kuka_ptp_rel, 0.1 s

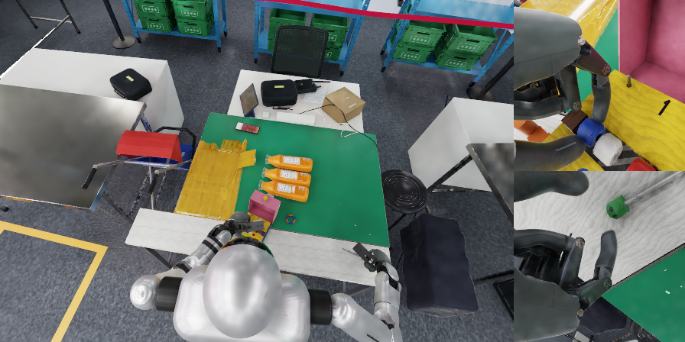R joints 13 -43 -12 -75 22 16 -1, 286 -579 50, 21 21 -96, 92 -38 12, 35, tips 16 99 122, 8 133 140, -4 97 79, -24 102 82, -45 98 76. L joints -20 -3 -33 -74 -49 -20 20, 401 34 61, 8 -35 -93, -91 37 -22, 17, tips 5 -109 111, -4 -127 140, -11 -95 78, -31 -98 78, -52 -94 71. Camera -85 -23 1341, 54 2 -84, 8 -100 3

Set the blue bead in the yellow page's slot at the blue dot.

R: GRIP(38.3)
L: PTP_REL {A1 -0.14, A2 0.14, A3 -0.04, A4 0.01, A5 0.06, A6 -0.22, A7 -0.37}
L: GRIP(24.2)
